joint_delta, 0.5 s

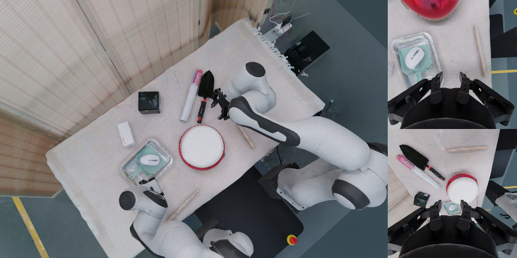R joints 6 -14 2 -131 24 121 51, 481 -106 332, 5 35 -93, -99 16 1, 51. L joints -1 -5 18 -152 -12 143 79, 389 342 124, -3 -16 -99, -99 13 1, 45. Camera 284 174 1484, 17 -13 -98, -61 -79 0

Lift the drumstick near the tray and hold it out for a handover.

R500500500500500500500501 L646320607297520482563492
